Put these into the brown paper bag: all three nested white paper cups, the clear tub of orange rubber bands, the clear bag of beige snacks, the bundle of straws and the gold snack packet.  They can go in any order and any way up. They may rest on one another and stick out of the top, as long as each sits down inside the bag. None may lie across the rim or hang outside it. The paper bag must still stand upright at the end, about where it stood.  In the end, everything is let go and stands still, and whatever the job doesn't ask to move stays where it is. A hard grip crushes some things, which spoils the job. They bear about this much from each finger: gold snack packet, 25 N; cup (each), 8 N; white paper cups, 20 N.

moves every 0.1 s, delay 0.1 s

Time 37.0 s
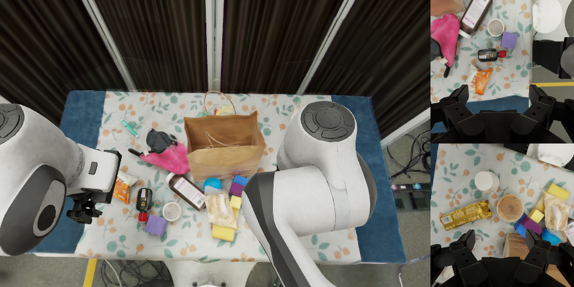C568 R542666290506600501405506470070e549557180 L432652283498600498491498400085e422564167

R536549471499493503500
R533552474499493503500
R524551483500494502500
R519550488500496501500
R509537495
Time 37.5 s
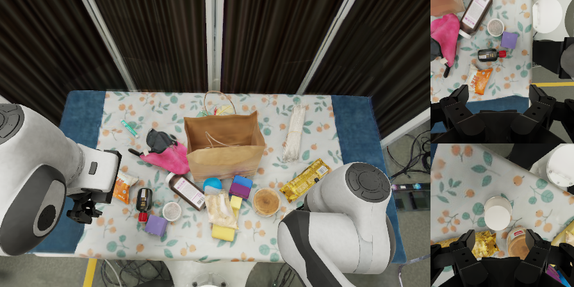C568 R558691275500600500409500459070e552557182 L432652283498600498491498400085e422564167

R505526500
R502510502
R501503501
hold
hold
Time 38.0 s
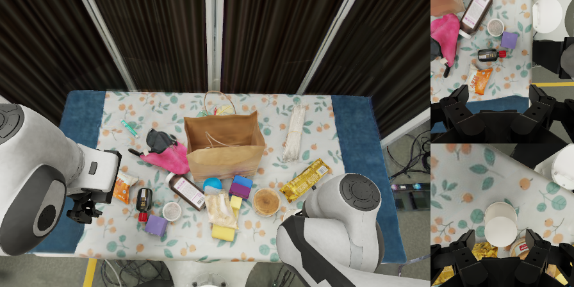C568 R559700274500600500409500458070e552556193 L432652283498600498491498400085e422564167

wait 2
R500503500
R500506500
R500507500
R500508501500500500483
R499507501500500500483
R499506501500500500486
R499505501500500500495
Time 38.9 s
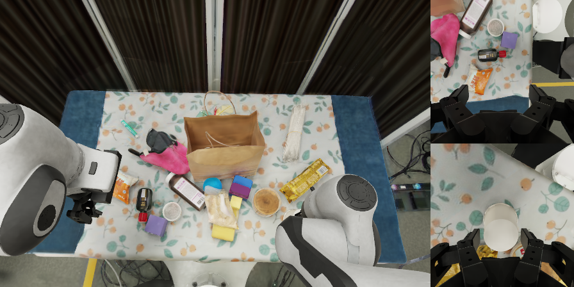C568 R559703274500600500409500458055e552556196 L432652283498600498491498400085e422564167

R500505501
R500506501
R500507501
R499505501
R499504501
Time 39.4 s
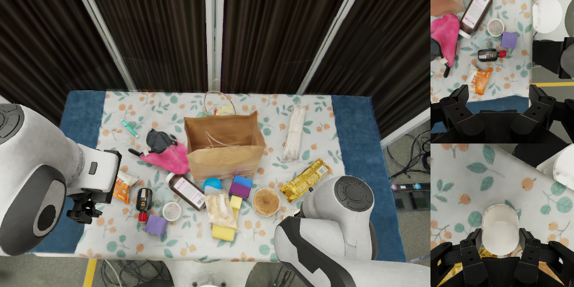C568 R559706274500600499409500458052e552557200 L432652283498600498491498400085e422564167

R499503501
R500503501
R500503501
R500504500
R500504500
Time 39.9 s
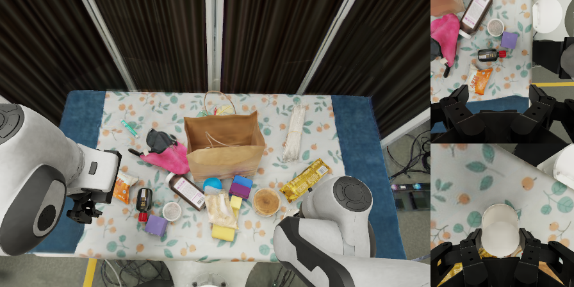C568 R559707274500600500409500458052e552557201 L432652283498600498491498400085e422564167

R500505500
R500500500
hold
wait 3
R500488500
R500476500
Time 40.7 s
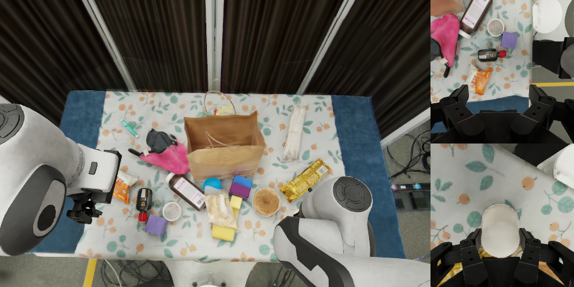C568 R559706274500600500409500458052e552557199 L432652283498600498491498400085e422564167

R497454502
R495442503499502500500
R489434508499505501500
R485435512498506502500
R477440517498506503500
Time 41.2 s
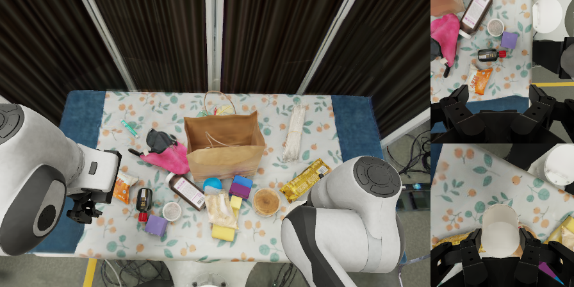C568 R556680277498600500408498462052e552558176 L432652283498600498491498400085e422564167

R474442520498507503500
R469446524498508502500
R466448527498508502500
R460455532498507503500
R457461535499507503500
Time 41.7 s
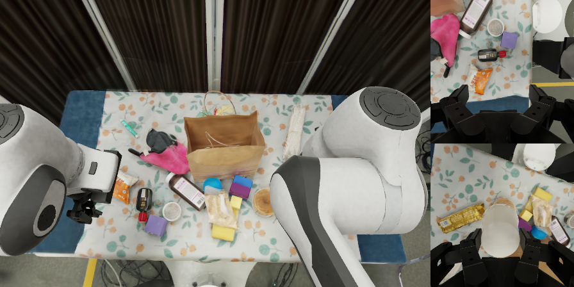C568 R541650289493600499404493475052e551558174 L432652283498600498491498400085e422564167

R454470538499507502500
R451475540499507502500
R448485543498507503500
R449491545498507503500
R453500540499505502500
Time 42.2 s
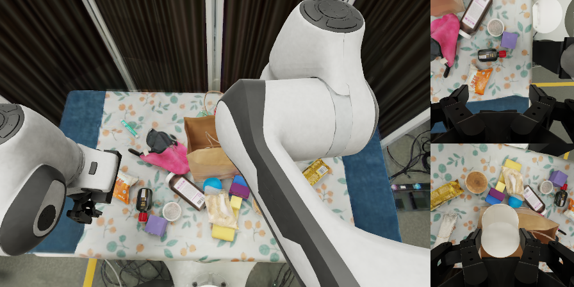C568 R516636310488599499402488487052e548556193 L432652283498600498491498400085e422564167

R457504535500503501500
R470505525
R480505518
R493503509
R498501503
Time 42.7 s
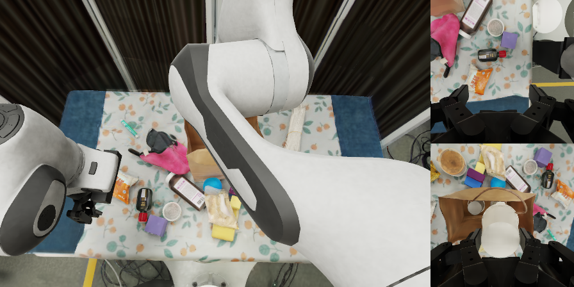C568 R500638324486599499401486491052e544559211 L432652283498600498491498400085e422564167

hold
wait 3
R498512500
R496524500500501500500
R493544501
R492554501
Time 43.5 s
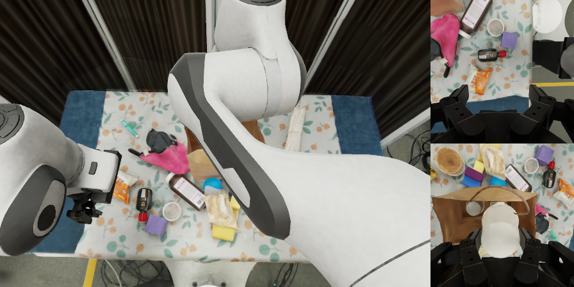C568 R499645324486599498401486492052e543559213 L432652283498600498491498400085e422564167

R491560500
R491560500
R491555500
R492553501
R494541501
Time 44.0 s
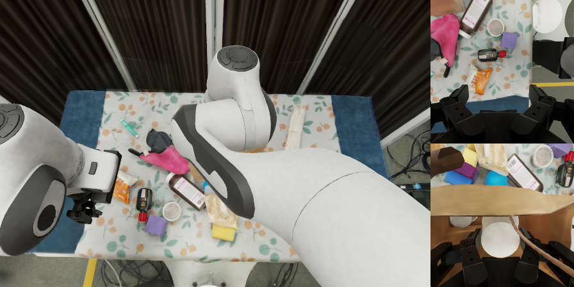C568 R495675324486599498401486492052e541563223 L432652283498600498491498400085e422564167

R496531501
R496522501
R496523501
R496523501
R497521501
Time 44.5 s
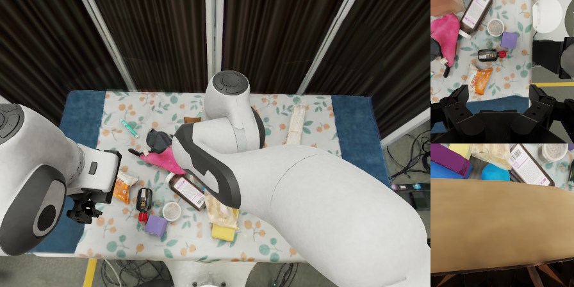C568 R493691324486599498401486492052e539567230 L432652283498600498491498400085e422564167

R498509500500500500509
R499502500500500500509
R500498501500500500506
hold
hold
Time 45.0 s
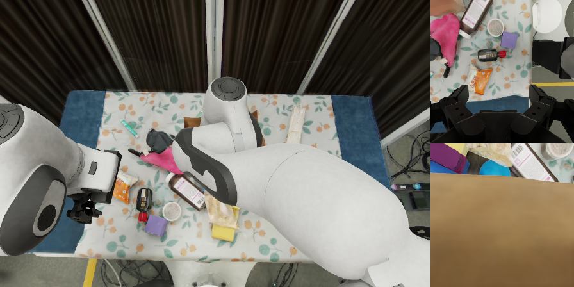C568 R492694324486599498401486492061e538568233 L432652283498600498491498400085e422564167

hold
R502488500
R504476500
R507454500
R508442500
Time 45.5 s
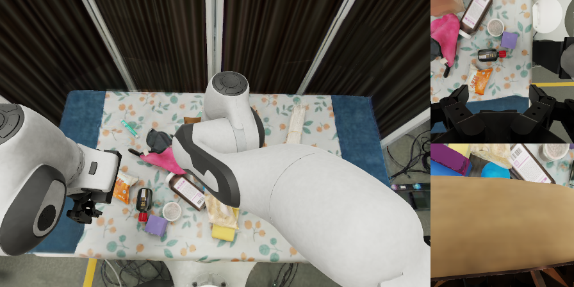C568 R493688324486599499401486492061e539566229 L432652283498600498491498400085e422564167

R509434500
R509434500
R515439495
R520443491
R535464478
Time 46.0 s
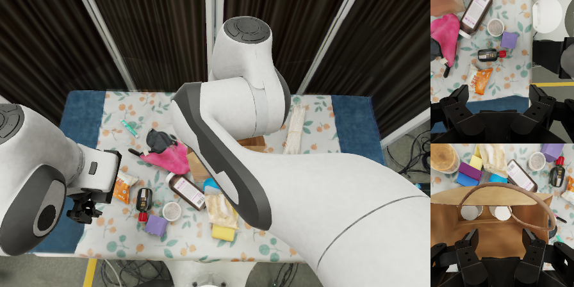C568 R499654323487599499401487492061e543560213 L432652283498600498491498400085e422564167

R544482469
R549512461500498501524
R546525460501495501524
R540540464501489501521
R536546467501484501512
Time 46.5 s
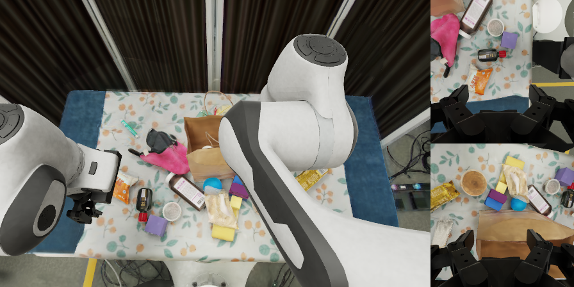C568 R522653306487599497402487486078e548556195 L432652283498600498491498400085e422564167

R529553473500482501500
R525557475500482501500
R518561480501483501500
R514564484501483502500
R506559490500486502500
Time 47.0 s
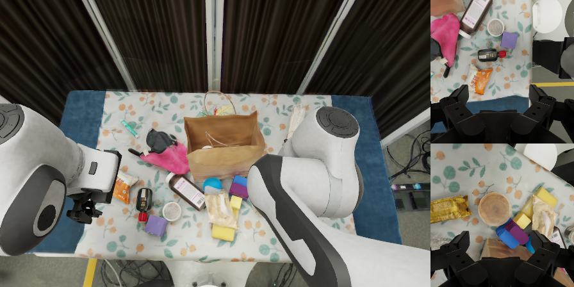C568 R536682291487599492412485455085e549556196 L432652283498600498491498400085e422564167

R502552495500490501500
R499536500501494500500
R498525499
R498510500
R499503500
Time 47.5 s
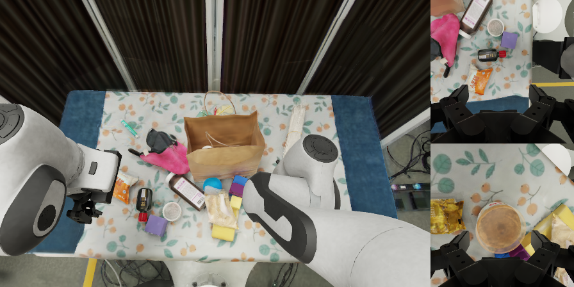C568 R537703288488599491418485444085e548559211 L432652283498600498491498400085e422564167

R499499501
hold
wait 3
R499504500
R499508500
R499512500
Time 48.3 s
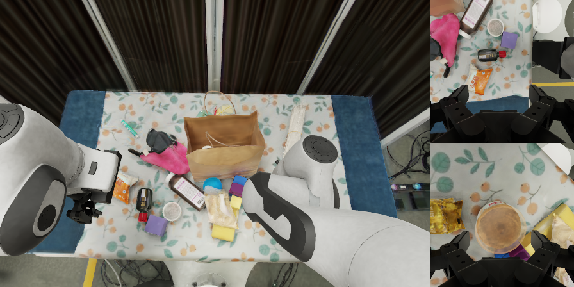C568 R537704288488599491418485444085e548559212 L432652283498600498491498400085e422564167

R499512501
R498509500
R497506500
R495505498
R493505496
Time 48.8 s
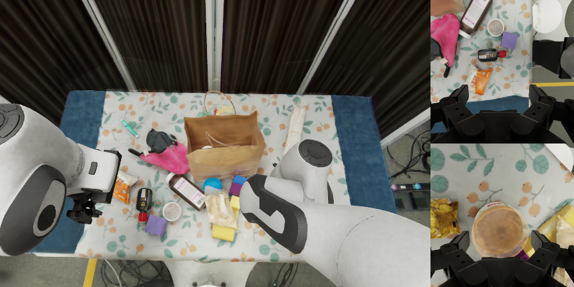C568 R536708288488599491418485444085e547560216 L432652283498600498491498400085e422564167

R494506496
R496507497
R498508499502500498500
R499508500503500496500
R499507500506500492500
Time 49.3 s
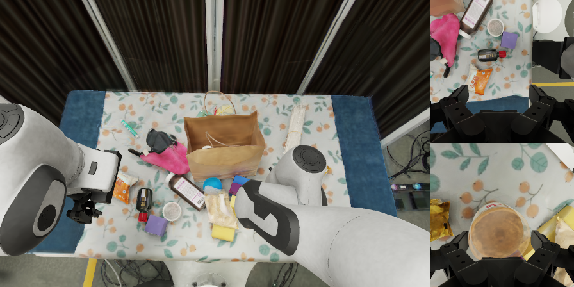C568 R533711287489599492418487444085e546560217 L432652283498600498491498400085e422564167

R500506500508500489500
R500504499506500492475
R501501499502500497475
R503499502500500500478
R502500501499500500479
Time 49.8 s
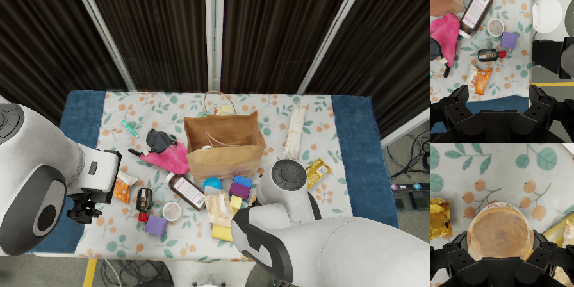C568 R533712286500600500418500443081e545560217 L432652283498600498491498400085e422564167

R500500500499500500479
hold
hold
hold
hold
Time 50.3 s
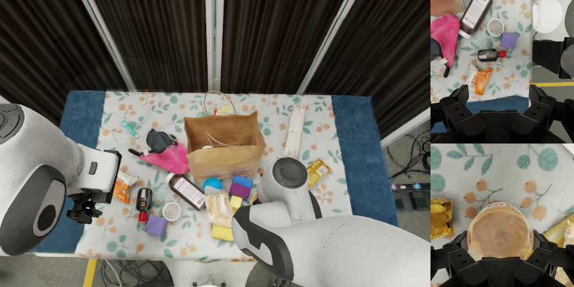C568 R533712287500600500418500443081e546560215 L432652283498600498491498400085e422564167

hold
R500488500
R500475500
R500450500
R501435499
R502428498500501500490
R502429498499503500490
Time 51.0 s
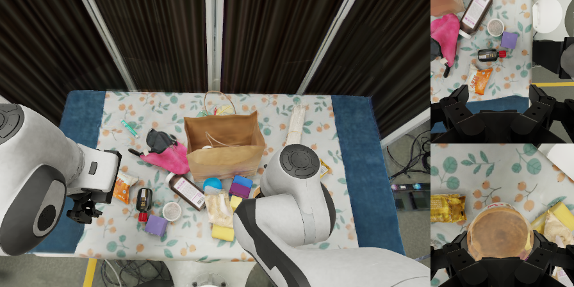C568 R533691287499600500418499443081e549557197 L432652283498600498491498400085e422564167

R499432501497511503490
R496431504495518506490
R491431511495521508490
R488434515496522509490
R476447529497521509490
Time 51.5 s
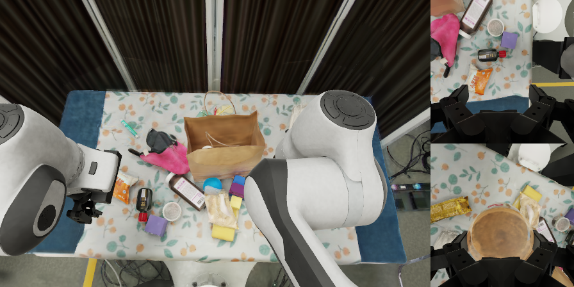C568 R530654290489599497406488468081e552557180 L432652283498600498491498400085e422564167

R468458538497520509490
R459482550497512505490
R456497554498505502490
R459507551
R465508546
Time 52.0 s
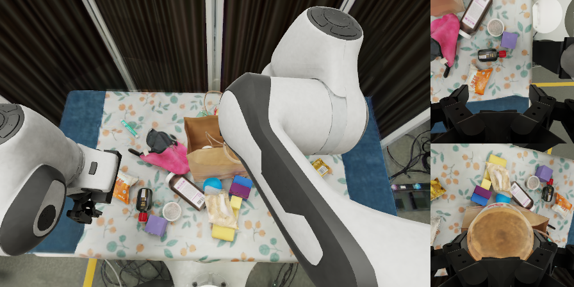C568 R511641313477597497403477491081e548557197 L432652283498600498491498400085e422564167

R478505531
R484504521
R495501509
R500499503
R503499500
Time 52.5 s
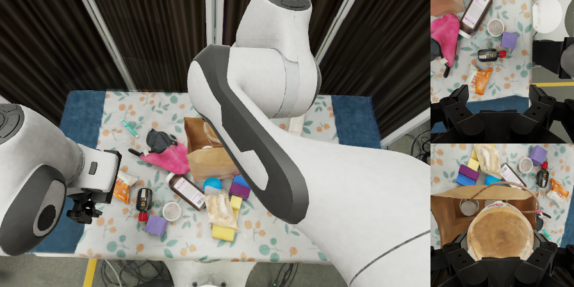C568 R501644325477597497403477492081e544559213 L432652283498600498491498400085e422564167

R503499500
R503499500
R501499499
hold
hold
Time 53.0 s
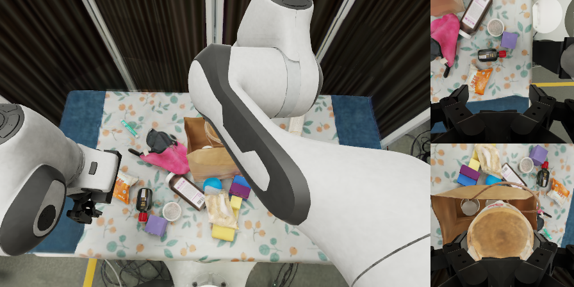C568 R502644325477597497403477492081e544559212 L432652283498600498491498400085e422564167

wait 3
R500503499
R500505497
R499506496
R498506497
R498506499
R499507500
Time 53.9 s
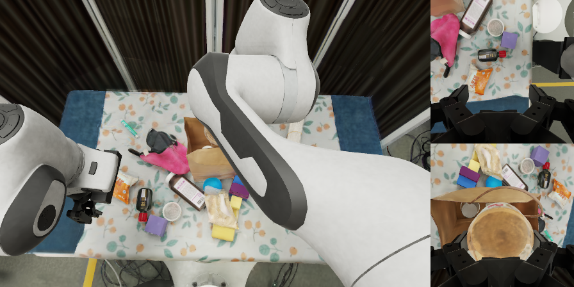C568 R502646324478597498403477492081e544559212 L432652283498600498491498400085e422564167

R498507501
R497507501
R497507501
R498507500
R498508500
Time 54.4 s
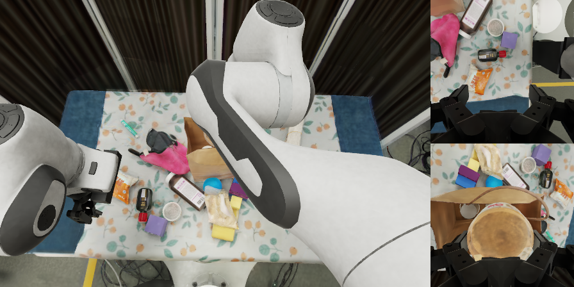C568 R501650324478597498403478492081e544559212 L432652283498600498491498400085e422564167

R497508500
R498505501
R499501501
hold
hold
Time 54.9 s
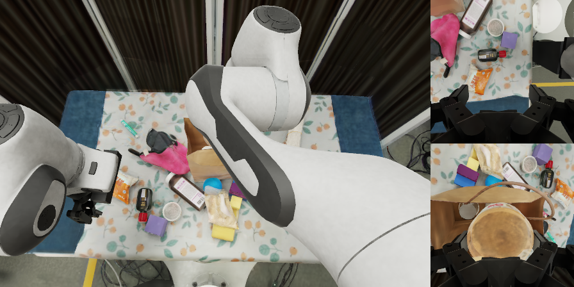C568 R501652324478597498403478492081e544559213 L432652283498600498491498400085e422564167

R497511500
R495522500
R492534500
R491537500
R491534500
R491533499
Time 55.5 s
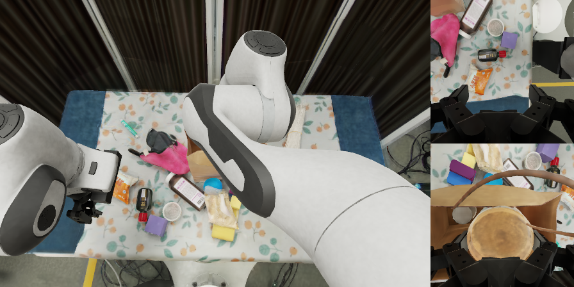C568 R498665324478597497403477492081e542561218 L432652283498600498491498400085e422564167

R491535499
R491536499
R493529500
R494522500
R497509500501500500514
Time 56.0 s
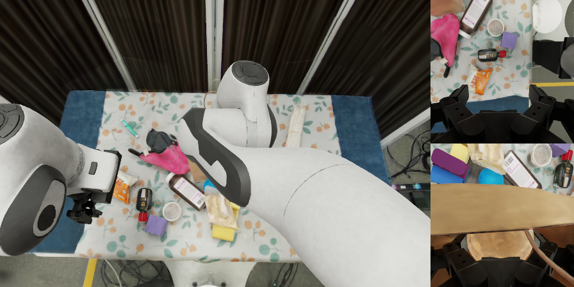C568 R494682323478597497403477492081e540564225 L432652283498600498491498400085e422564167

R499503500
hold
hold
hold
hold
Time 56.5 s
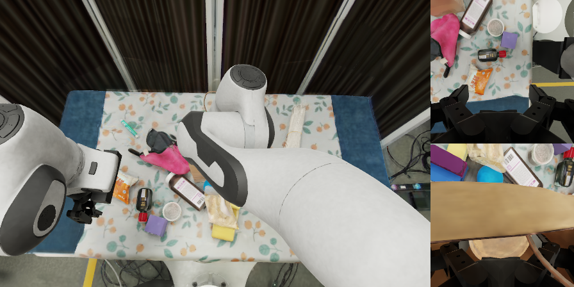C568 R493683323477597498403477492085e539564225 L432652283498600498491498400085e422564167

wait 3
R502489500
R505477500
R510455501
R514443501
R515437497500500499500
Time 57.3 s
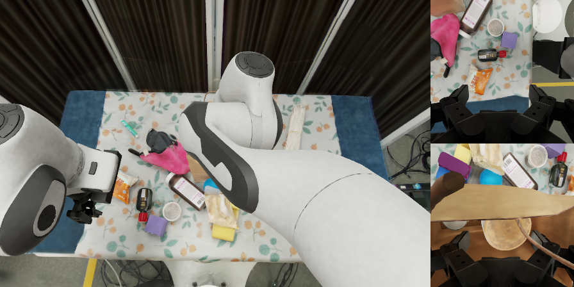C568 R496671324477597499403477492085e541562220 L432652283498600498491498400085e422564167

R514438492500499498500
R510454475500498495500
R507468462500498494500
R502496446501497493485
R499512438501497493485
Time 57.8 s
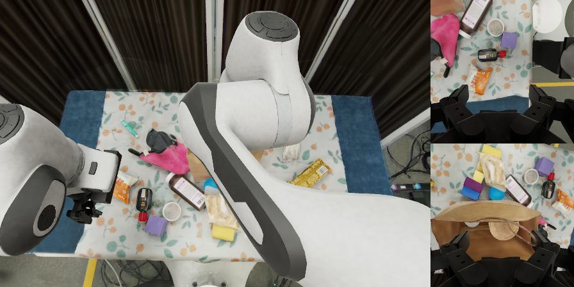C568 R501646312484599498402484488083e546557202 L432652283498600498491498400085e422564167

R497530439501497492488
R495536446503496492500
R495546457503497493500
R496552462502497494500
R498559479501498497500
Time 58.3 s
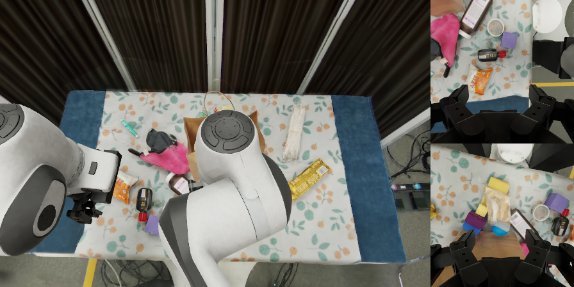C568 R499664283498600499402498481070e547557185 L432652283498600498491498400085e422564167

R498563492
R499561502
R500554503
R499534503
R499523502
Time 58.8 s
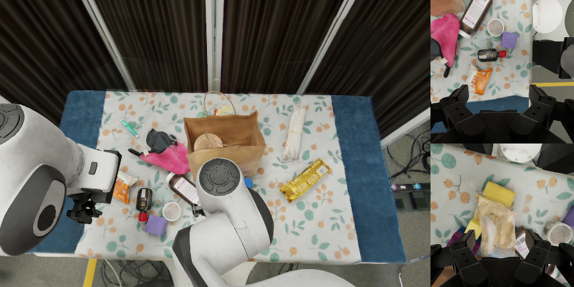C568 R498694279500600499402499480070e542557199 L432652283498600498491498400085e422564167

R499509502
R499503501
hold
hold
R500510500501501499500
R500521499
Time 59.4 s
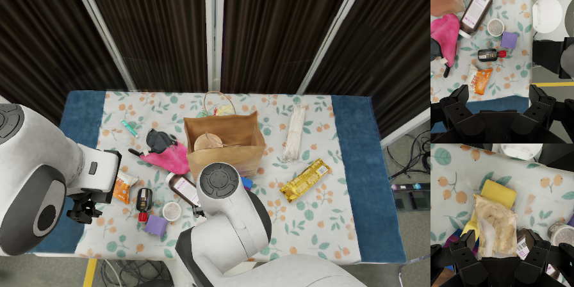C568 R498698279500600499402500481070e541558205 L432652283498600498491498400085e422564167

R500531499
R500533501
R500527502
R500523502
R499512502500501500460
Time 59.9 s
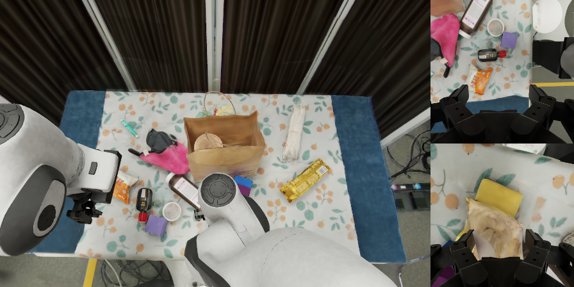C568 R498712278501600500402500481070e538561217 L432652283498600498491498400085e422564167

R499503502500501500460
R499498501501500500460
R500499500500500500463
R501500499500500500470
R500500500500500500470e495500498
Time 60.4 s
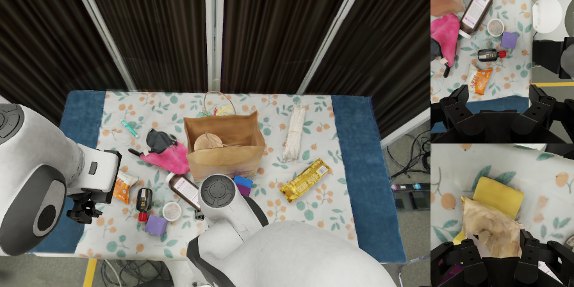C568 R498714279501600500402501482050e537562219 L432652283498600498491498400085e422564167

R500500500500500500470
hold
hold
hold
hold
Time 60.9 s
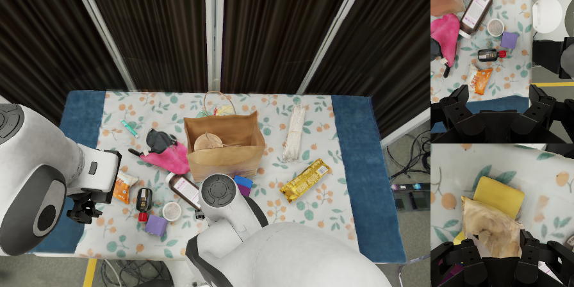C568 R498714279500600500402500482050e536562219 L432652283498600498491498400085e422564167

hold
hold
hold
hold
hold
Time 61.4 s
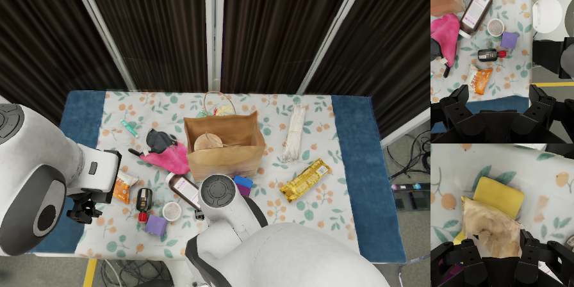C568 R498714279501600500402501482050e536562218 L432652283498600498491498400085e422564167

R500488500
R500475500
R500451499
R500439498
R500431498
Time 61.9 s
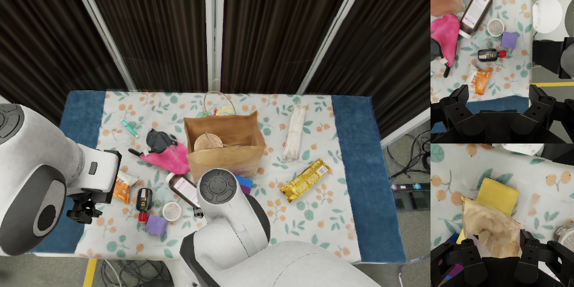C568 R498701279500600501402500482050e540559207 L432652283498600498491498400085e422564167

R500431498
R500431499
R501430499
R501433506499498501490
R499437511499496502490e502502483
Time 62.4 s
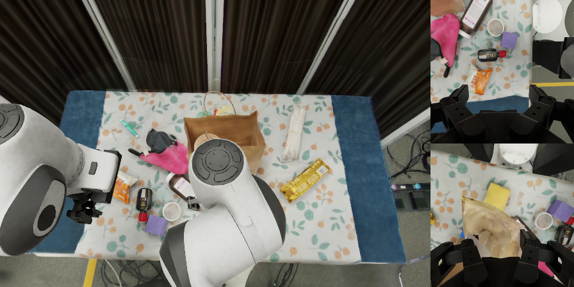C568 R498664279500600501402500481050e550557183 L432652283498600498491498400085e422564167

R499455535498492505490e491498515
R499469554497489508490
R499492570495488509490
R498503572495487509490
R495507562497489507490
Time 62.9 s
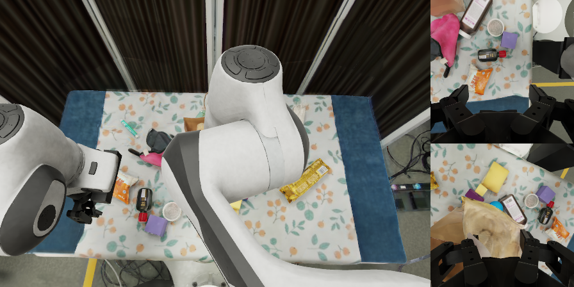C568 R498647303487599496408486464050e547557194 L432652283498600498491498400085e422564167

R496507554497492506490
R498505537498495503490
R499505528
R500502511
R500499502
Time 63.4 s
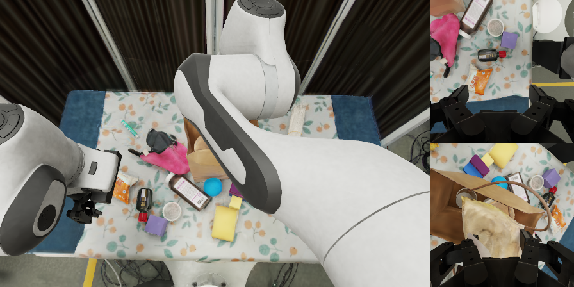C568 R497651324480598492413479455050e542561217 L432652283498600498491498400085e422564167

hold
hold
hold
hold
hold
hold
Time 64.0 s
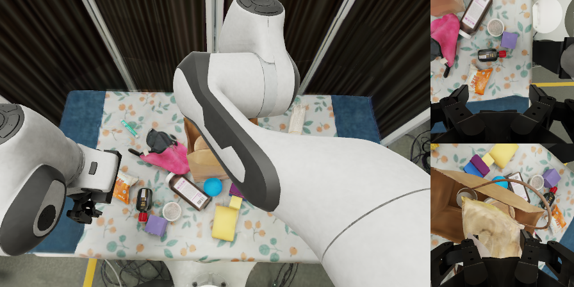C568 R497651324480598492413479455050e542561217 L432652283498600498491498400085e422564167

R498510499
R497520498
R494531498
R493534499
R492533498
R492533498
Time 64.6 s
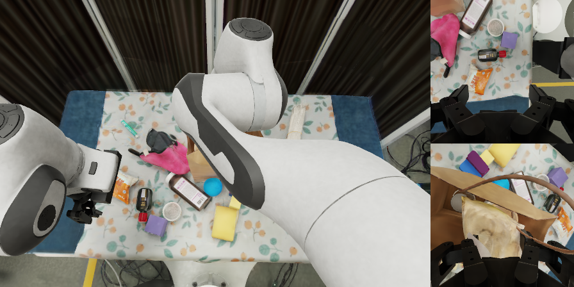C568 R495663323481598491413479455050e541562220 L432652283498600498491498400085e422564167

R493530498
R494526499
R497512500500500501514
R498503501500500501510
R499498501500500501510
